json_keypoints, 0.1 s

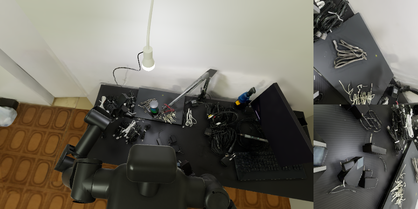R 143 -158 70, 56 43 -71, 60 -80 -1, 31. L 463 173 156, 50 -50 -71, -71 -71 0, 107. Camera 4 -14 1261, 41 2 -91, 9 -100 2
{"right": {"points": [75.1, -208.9, 155.4, 127.3, -137.4, 70.5, 157.7, -178.3, 70.1]}, "left": {"points": [402.8, 233.3, 241.3, 417.9, 128.7, 156.2, 507.6, 218.0, 156.5]}}

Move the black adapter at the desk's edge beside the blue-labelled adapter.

{"right": {"points": [74.2, -187.6, 166.1, 136.3, -128.5, 81.6, 148.3, -144.5, 81.5]}, "left": {"points": [403.0, 233.3, 241.5, 418.1, 128.8, 156.4, 507.6, 218.0, 156.6]}}
